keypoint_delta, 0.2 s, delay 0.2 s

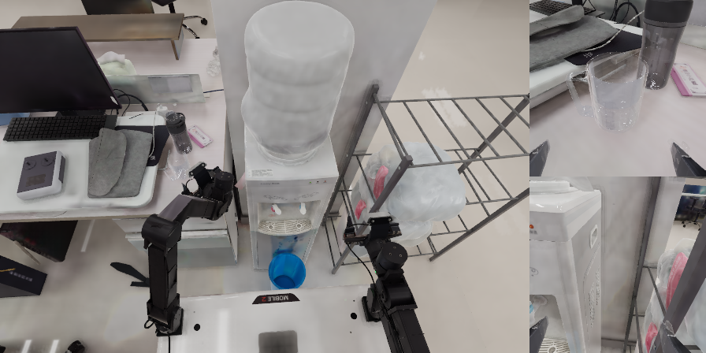R 311 806 396, -8 18 98, 100 -3 9, 88. L -257 861 575, -68 28 68, 70 1 71, 88. Camera 947, 0 83 56, 100 0 0

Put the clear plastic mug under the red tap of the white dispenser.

L507519568443506468487503434
